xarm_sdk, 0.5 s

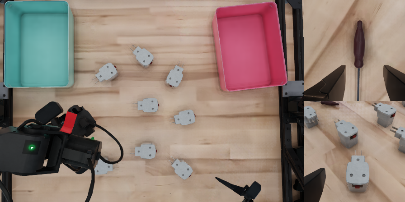R -215 -151 143, 53 65 -54, 77 -63 -1, 76. L -69 199 84, -1 -2 -100, -80 -59 2, 34. Camera -3 3 700, 4 -2 -100, -1 -100 2
right.set_servo_cartesian([-214.8, -151.1, 143.3, -179.3, -57.0, 50.1])
right.set_gripper_position(806)
left.set_servo_cartesian([-69.3, 198.8, 84.3, 179.1, -0.5, -53.5])
left.set_gripper_position(366)

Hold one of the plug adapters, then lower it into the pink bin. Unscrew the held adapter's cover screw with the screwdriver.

right.set_servo_cartesian([-218.0, -136.6, 77.7, -180.2, -55.0, 49.3])
right.set_gripper_position(796)
left.set_servo_cartesian([-70.8, 199.5, 77.4, 180.0, 0.4, -52.9])
left.set_gripper_position(363)
